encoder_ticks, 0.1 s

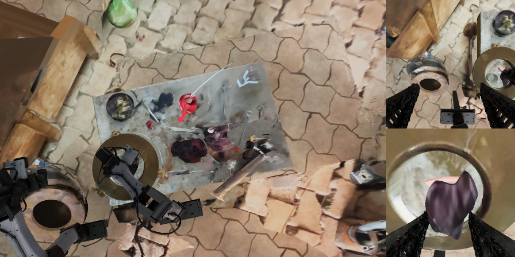R joints 39 103 71 -56 1 76, 251 -29 58, 2 -1 -100, -61 -79 -1, 62. L joints 13 78 98 -84 5 11, 277 281 306, 45 2 -89, 1 -100 -2, 94. Camera 117 -317 1457, 18 -4 -98, -21 -98 0
2492,3218,2850,1406,2059,2915,62,2193,2930,3163,1095,2105,2172,94

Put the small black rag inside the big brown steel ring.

2496,3251,2821,1458,2066,2932,22,2193,2930,3163,1095,2105,2172,94
